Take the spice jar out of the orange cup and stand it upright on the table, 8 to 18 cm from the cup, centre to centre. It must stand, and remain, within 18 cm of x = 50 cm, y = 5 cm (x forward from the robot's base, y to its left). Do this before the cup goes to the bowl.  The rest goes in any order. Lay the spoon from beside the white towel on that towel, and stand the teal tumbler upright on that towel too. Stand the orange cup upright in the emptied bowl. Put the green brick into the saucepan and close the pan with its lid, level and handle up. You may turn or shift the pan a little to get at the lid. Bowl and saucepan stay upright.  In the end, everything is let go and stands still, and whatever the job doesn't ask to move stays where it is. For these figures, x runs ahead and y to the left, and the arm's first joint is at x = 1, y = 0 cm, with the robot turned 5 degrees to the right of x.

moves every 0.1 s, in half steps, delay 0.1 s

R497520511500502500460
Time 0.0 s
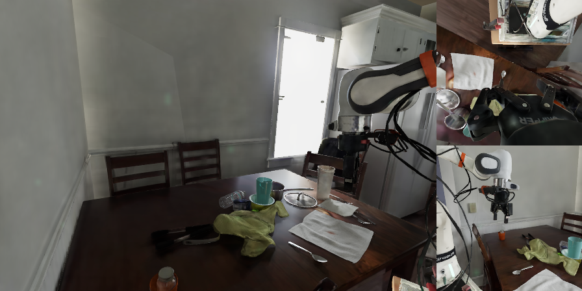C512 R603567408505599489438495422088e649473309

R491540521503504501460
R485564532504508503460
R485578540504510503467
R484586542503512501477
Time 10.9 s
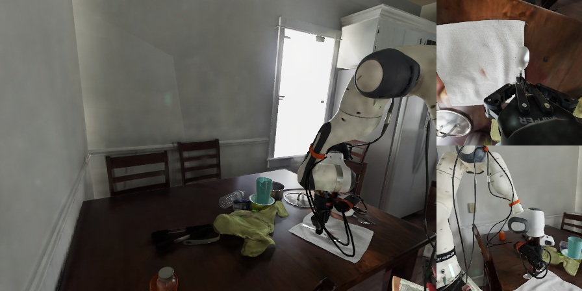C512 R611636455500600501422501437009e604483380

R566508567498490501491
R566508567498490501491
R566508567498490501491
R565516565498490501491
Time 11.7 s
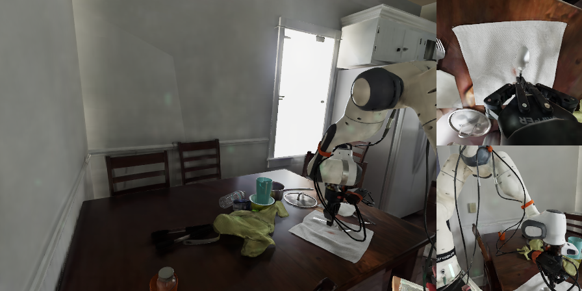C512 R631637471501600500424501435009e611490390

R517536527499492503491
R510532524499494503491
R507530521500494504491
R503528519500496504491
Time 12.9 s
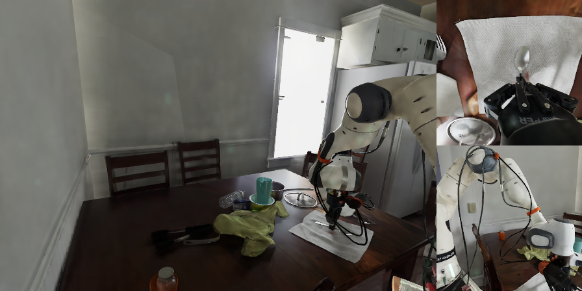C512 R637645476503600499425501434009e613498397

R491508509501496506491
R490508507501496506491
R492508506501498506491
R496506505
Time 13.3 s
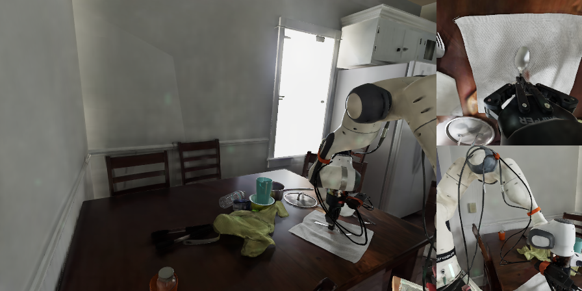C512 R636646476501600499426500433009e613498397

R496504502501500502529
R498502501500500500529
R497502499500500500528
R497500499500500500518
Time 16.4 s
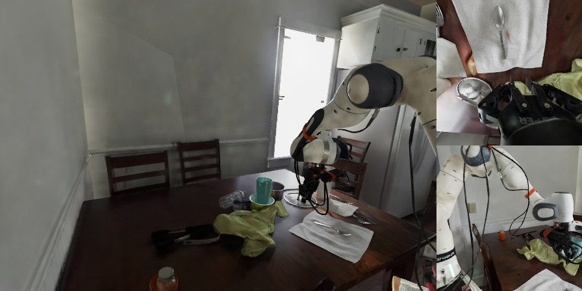C512 R607617491497600508419502442038e604488386

R442442532503516494500
R441444533504516495500
R441444533504516495500
R439448534504516495500
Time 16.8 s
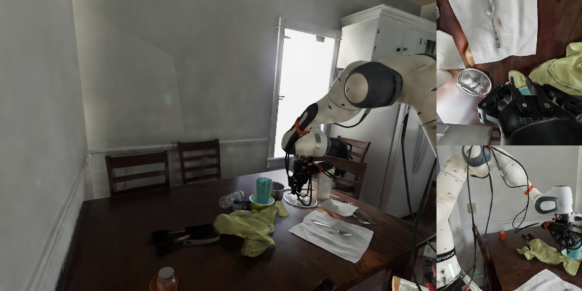C512 R596610496497599511415503447038e601488385

R439450534503516494500
R436456538503516494500
R435460540503516494500
R435468545505516493500
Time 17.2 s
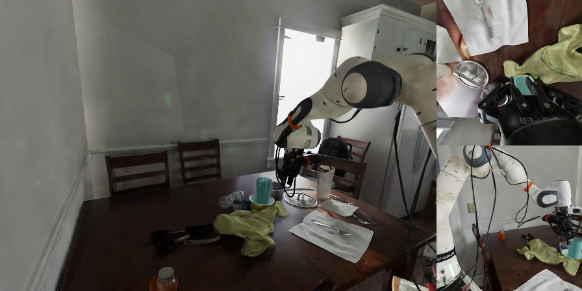C512 R585602500496599514412503452038e598488384

R436476549504516491500
R435484552504516491500
R432488556504518491500
R430492557506518490500
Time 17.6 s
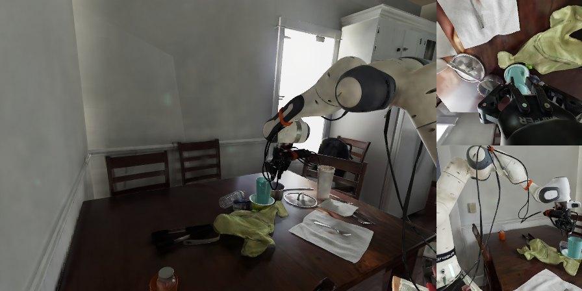C512 R571596506496598517409503458038e594491385

R437496556506516490500
R456500545504514491500
R465502541504512491500
R473502539504512491500
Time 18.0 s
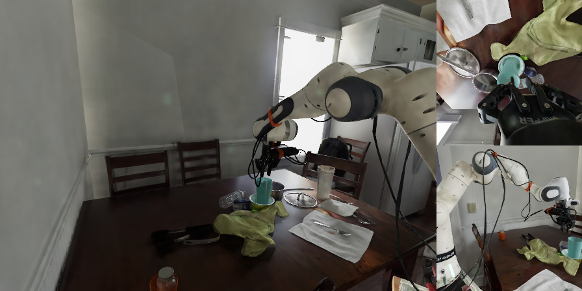C512 R561595511497598519408504462038e590496387

R476500535504512491500
R482500530504510491500
R486502525504510491500
R490502523502510490500
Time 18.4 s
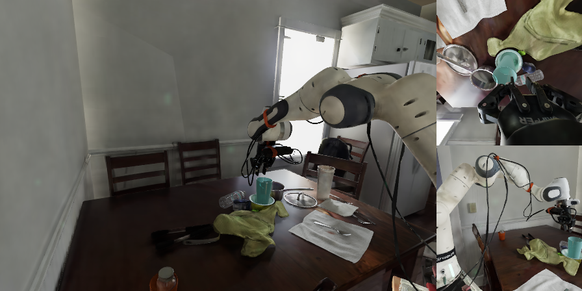C512 R556595514497598521407505464038e588499389

R492502520502510490500
R492502520502508490500
R492502520503508492500
R492502520503508492500
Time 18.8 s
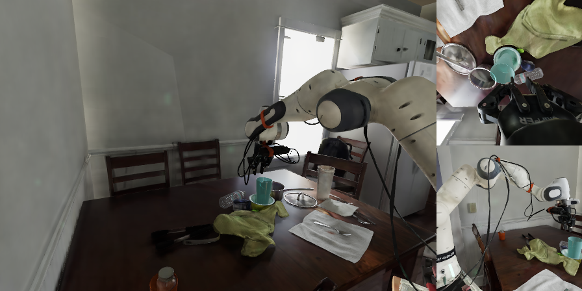C512 R554595516497598521406505466038e587501390

R496504518503508492500
R501504515503508492500
R504504512502506490500
R507504510502506490500
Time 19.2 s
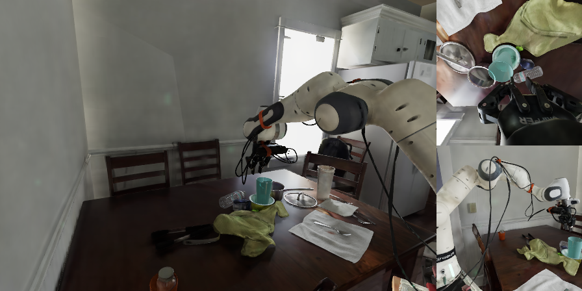C512 R552594517497598521406505466038e586503391

R509504509502506490500
R509504509503506492500
R505504506501506493500
R505502504500504496500
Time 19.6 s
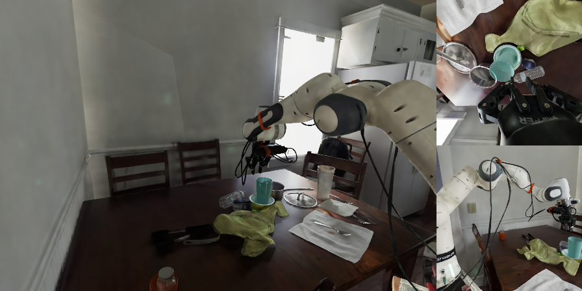C512 R553595518501598522406508468038e586504391

hold
hold
hold
hold
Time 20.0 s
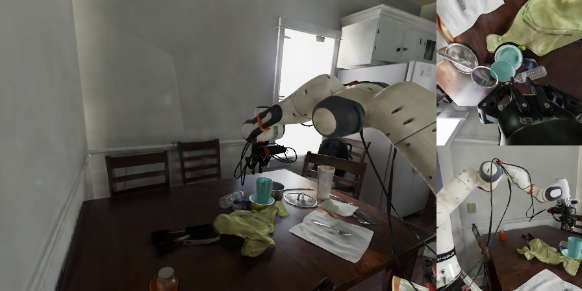C512 R553595518502598522405509469038e585505392

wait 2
R507522501496502502500
R518544504492502502500
R516544505493502504500
R513552511496502505500
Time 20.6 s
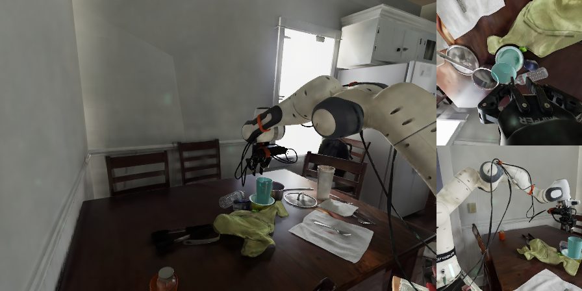C512 R555598518503598520405510470038e585506392

R502550512497500506500
R493546513497500506500
R488532511499498507500
R486528512500498509500
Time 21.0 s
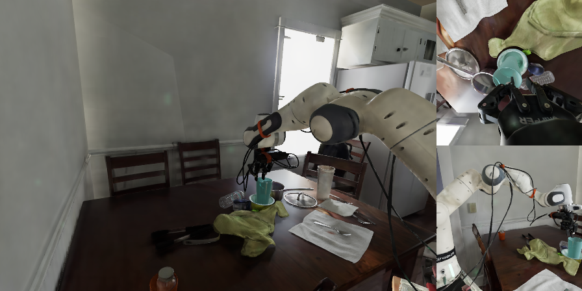C512 R558605519505598518405510470038e585510395

R486524512500498509500
R486524512501498511500
R487524514501500511500
R487520514503500510500
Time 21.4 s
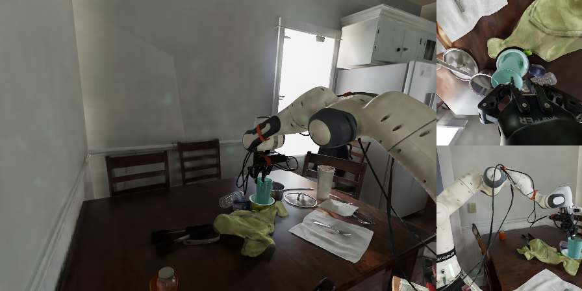C512 R558608519505598517405510470038e585512396

R487520514503498510500
R485520515503498510500
R485518515503498510500
R485514515503498510500
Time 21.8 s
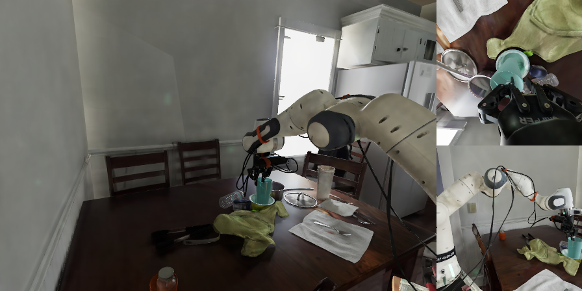C512 R558611519506599516405510470038e585514397

R485510515503498510500
R486506512504498512500
R486504512504500512500
R485502510504500512500
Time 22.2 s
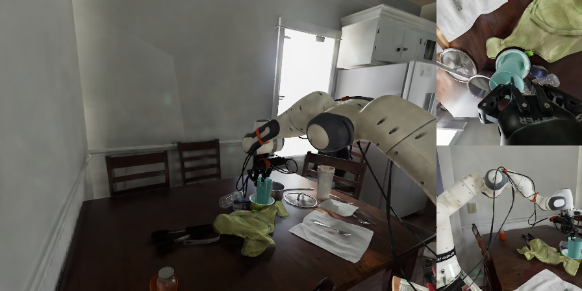C512 R558612520506599516405510470038e585515398

R485502510503498510500
R490502507504498507500
R494502505503496505500
R497502504
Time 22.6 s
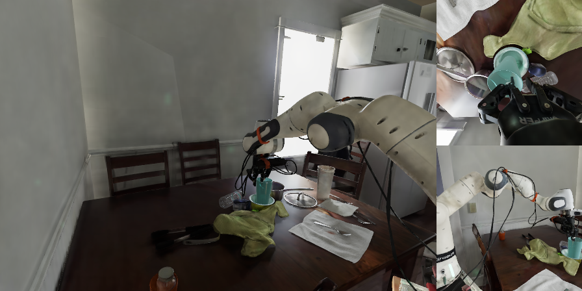C512 R556612521502598518405507471038e586515398

hold
hold
R500500496
R500500496
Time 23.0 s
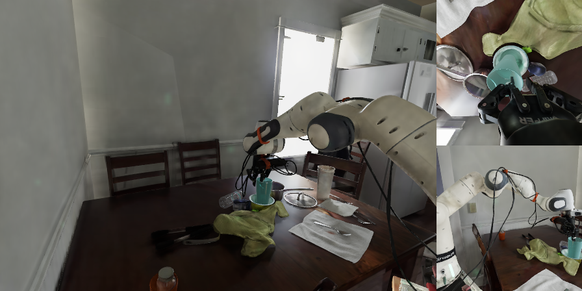C512 R556612521501598518405506469038e586515398

R502500495
R503500496
R503500496
R503500496
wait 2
R501498497
R501496497
R499496498499500498462
R501496497499500498462
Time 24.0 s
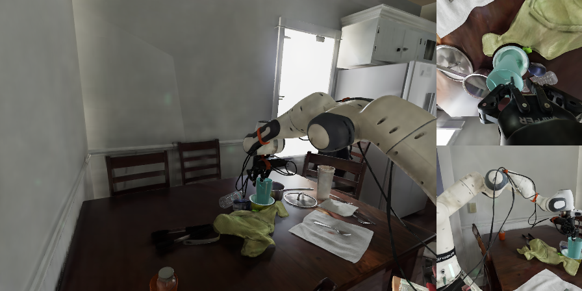C512 R556613521501598518405506469036e586515398

R501496497499500498466
R501496497499502498476
R501496497499502498486
R501498497499502498494
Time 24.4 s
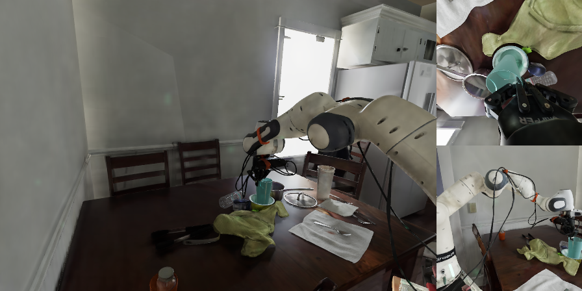C512 R556613521501598518405506469006e586515398

R504498498499502498494
R504498498499502498494
R504498498
hold
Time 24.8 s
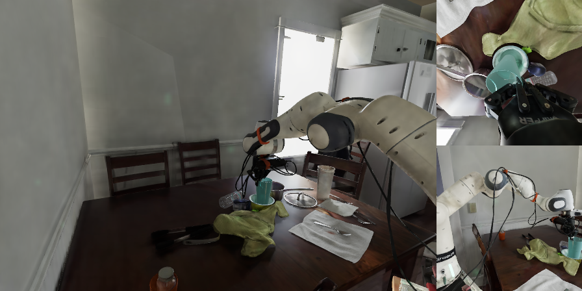C512 R556612521501598518405507469006e586515398

hold
hold
R501480497
R500460500
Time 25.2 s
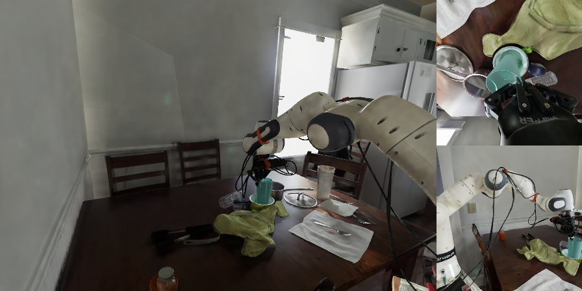C512 R556612521501598518405507470006e586515398

R500430500
R500406500
R501402502
R501406502
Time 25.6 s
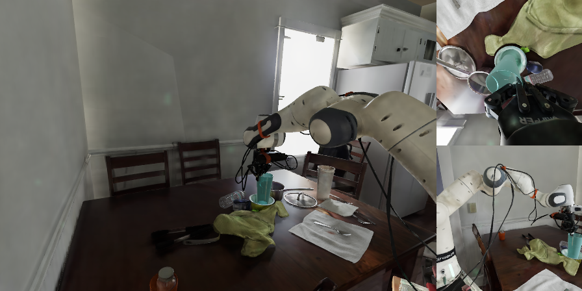C512 R556603521501598517405506470006e586511396

R500426504
R501444506
R500470509
R500488509
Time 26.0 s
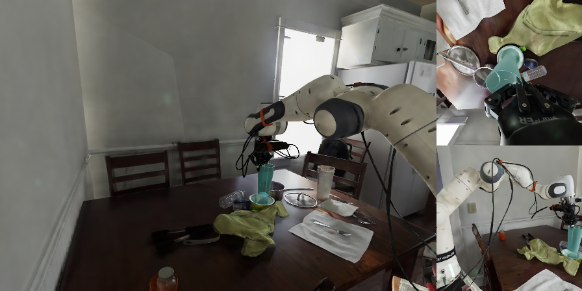C512 R556591520500599517405505470006e588506394

R501500511
R501502511
R499502512
R499502512
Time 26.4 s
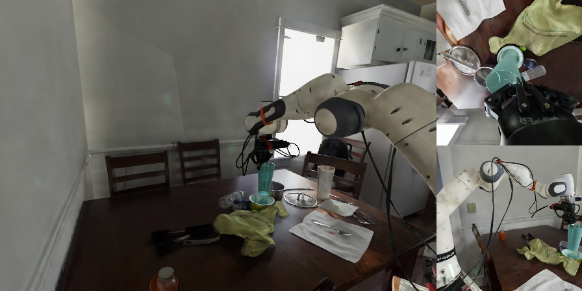C512 R556590520501599517405506470006e588506394

R498502510
R497502511
R496504509
R497506508
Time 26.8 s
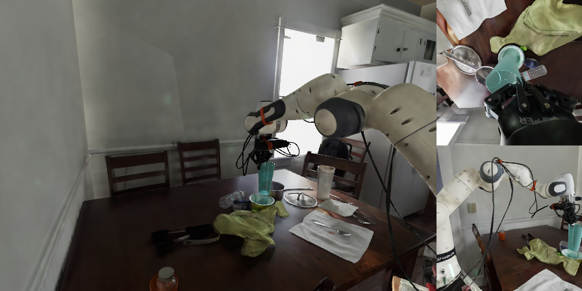C512 R556590520502598517405507470006e588506394

R498506505
R500502504
hold
hold
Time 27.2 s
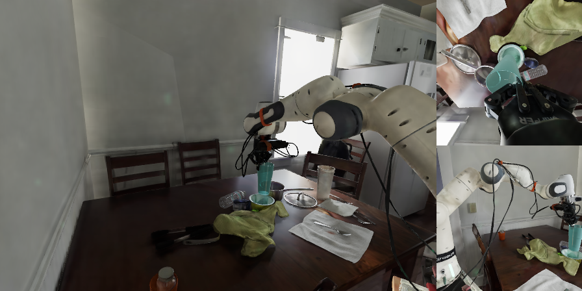C512 R556591521502598518405507470006e588507395

hold
hold
hold
R498502496
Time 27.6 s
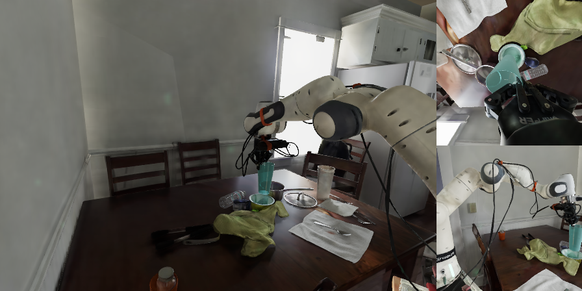C512 R556590521502598518405507470006e588507395

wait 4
R517500480
R533500460501502502494
R550498440
R561494423503504501494
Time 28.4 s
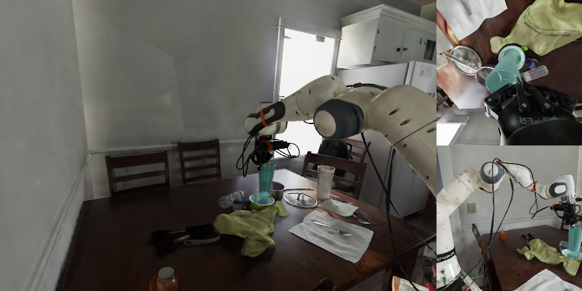C512 R559592520502599517404507471006e589504393

R566490409
R566488402504502500494
R568490397505502502494
R570492396505502502494
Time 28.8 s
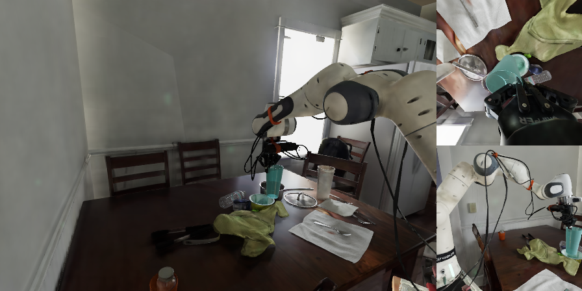C512 R568591511503598518404508474006e591494386

R572494395505502502494
R570494396505502502494
R571496398505504502494
R569496399506504503494
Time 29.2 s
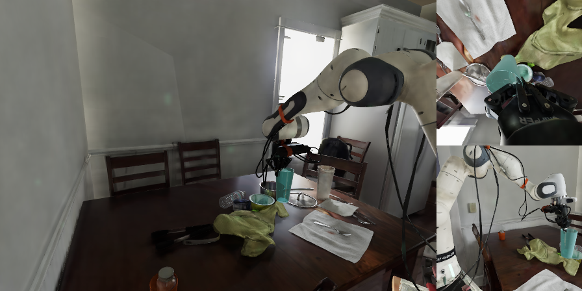C512 R577591499505598518403509476006e596485378

R568498401506506503494
R566500402506506503494
R565502403506506503494
R563504404507506505494
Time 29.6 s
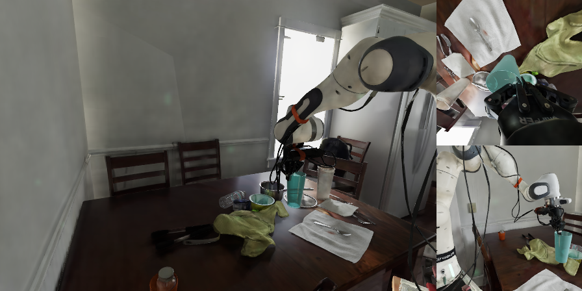C512 R586592489506598518403510478006e600478371

R561508405507506505494
R561508405507506505494
R559510406507506505494
R558512407507506505494
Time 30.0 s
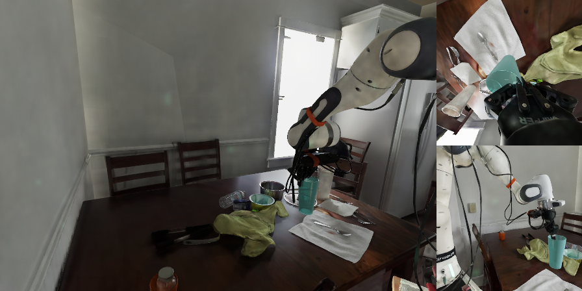C512 R596594479507598519403511480006e607473364

R554514409508506507494
R552516410506506508494
R552518410506506508494
R550518411506506508494
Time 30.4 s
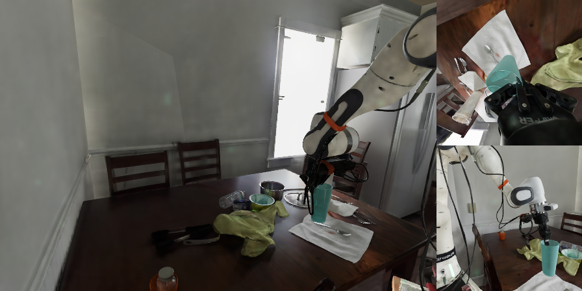C512 R606598468509598520402512483006e613470358

R551518412508506507494
R552518414509506509494
R550522415507506510494
R544524421507506510494
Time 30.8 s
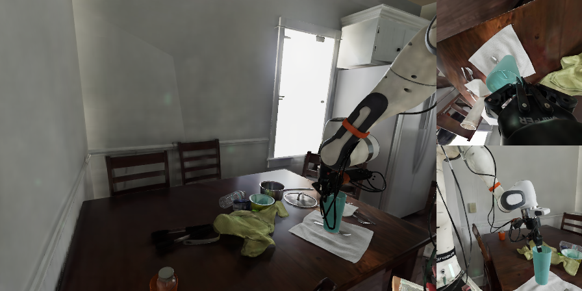C512 R616603456510597521402514486006e620468353

R528516438507504510494
R519518450507504510494
R511520460507504510494
R509522466506502508494
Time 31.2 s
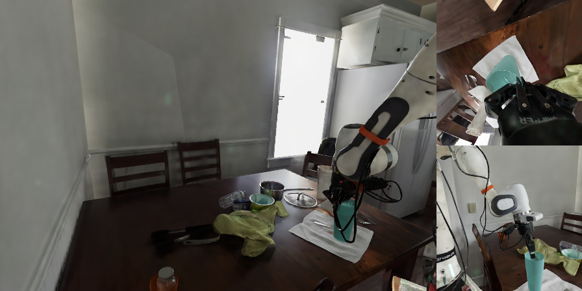C512 R621606449510597521402513487006e624467350

R508520471506502508494
R507518478505502506494
R507518483505502506494
R507518487505502504494
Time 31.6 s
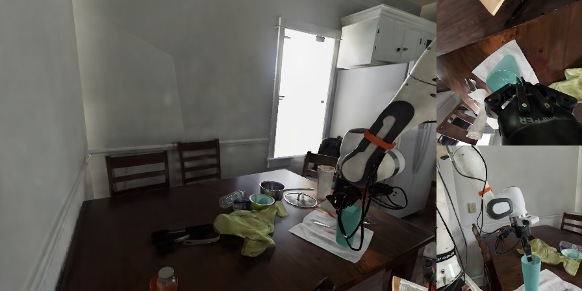C512 R622609445509597522401511487006e624467350

R508520489505502504494
R509520491505502504494
R507522492505502504494
R505516493505502504494
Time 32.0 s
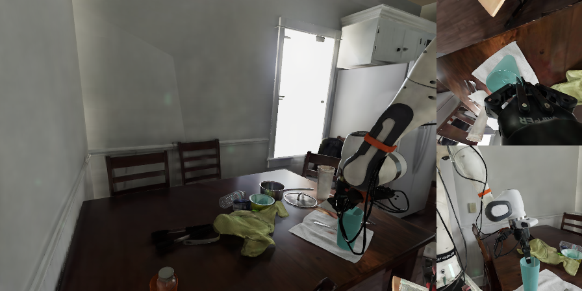C512 R623612444509597522401512488006e623467351

R503512494505500504494
R503506496505500504494
R503502496505500506494
R503502496505502506494
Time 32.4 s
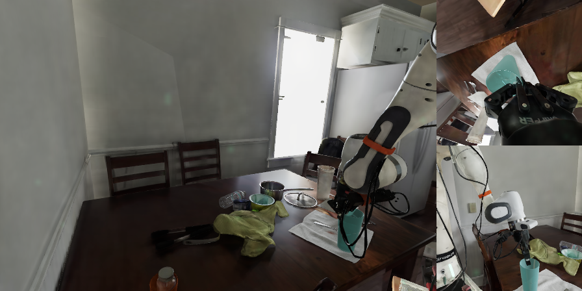C512 R624613444509597522401512488006e622468353

R503500496505500506494
R502502495
R500500496
R496500497
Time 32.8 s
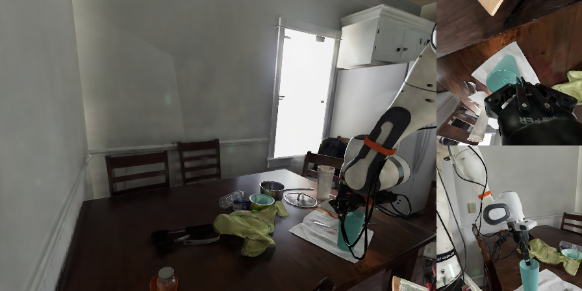C512 R624613444507597524401510488006e622468353

R496500497500500500532
R495498498500500500532
R495498498500500500529
R497498499500502500520
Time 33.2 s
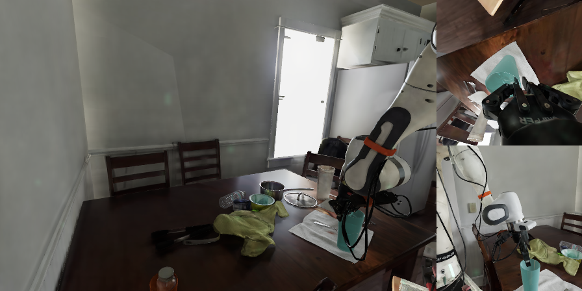C512 R624613443507597524401510488023e622468353

R499498498500502500510
hold
hold
hold
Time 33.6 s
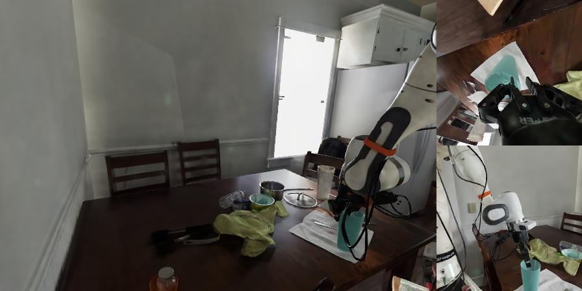C512 R624613443507597524401510488038e622468353

hold
hold
hold
hold
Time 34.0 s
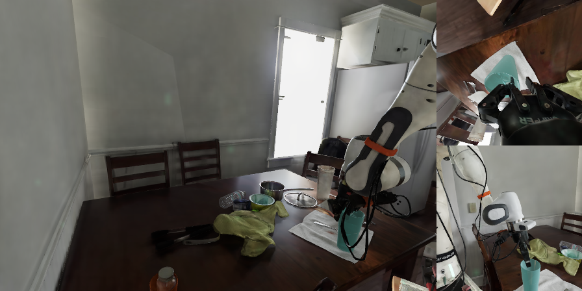C512 R624613443507597524401510489038e623467352

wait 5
R501474493
R498448488
R489420479498500501526
R477400474499500503526
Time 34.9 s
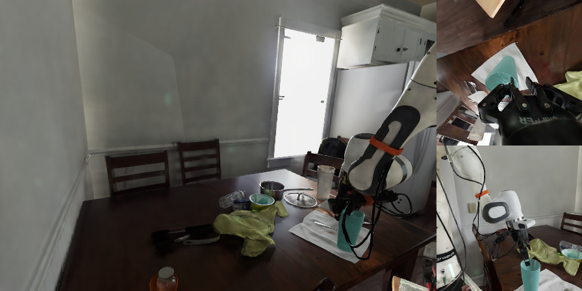C512 R624610442508597523401511488041e627467347

R452414469499494503523
R430438462499488503513
R414470457498486501500
R409492455496484500500
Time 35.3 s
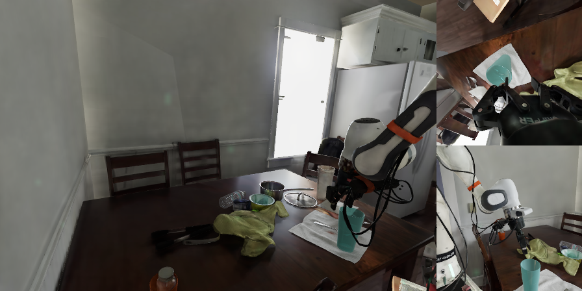C512 R617599439506597523402510485064e634466335

R406504459495484498500
R405506461495484498500
R405506464495486498500
R404504462493486499500
